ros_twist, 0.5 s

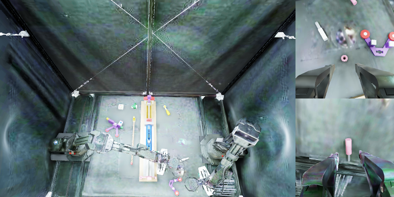R -195 -352 62, 0 0 -100, 97 25 0, 34. L -109 -140 56, -15 -54 -83, -97 23 2, 39. Camera -208 17 1216, 45 -1 -89, 2 -100 2

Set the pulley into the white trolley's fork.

right_twist: {linear: {x: 0.002, y: 0.000, z: -0.001}, angular: {x: 0.00, y: 0.00, z: 0.00}}
right_gripper: {position: 0.033}
left_twist: {linear: {x: -0.002, y: -0.007, z: -0.014}, angular: {x: 0.00, y: 0.00, z: 0.00}}
left_gripper: {position: 0.038}
